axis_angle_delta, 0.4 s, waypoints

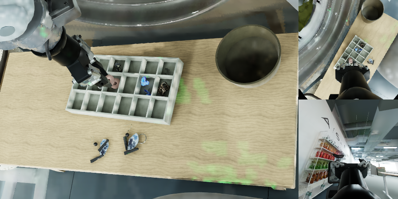R -10 -888 925, 28 -86 44, -96 -25 11, 98. L 401 264 266, 0 0 -100, -85 -53 0, 20. Camera 151 -185 933, 27 45 -85, 16 -89 -42

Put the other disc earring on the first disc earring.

left position: 0.0 -0.2 -1.1; gripper: 3.2
